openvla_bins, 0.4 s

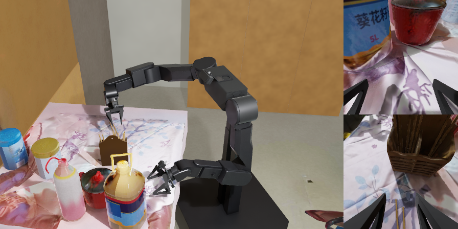R -295 48 1912, 22 96 -17, -95 18 -24, 45. L -90 329 1656, -88 47 -2, -31 -54 78, 99. Base. Camera 1270, 0 -83 -56

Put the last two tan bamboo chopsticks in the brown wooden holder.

119 131 166 211 110 149 117 128 128 128 128 128 128 253 128 128 128
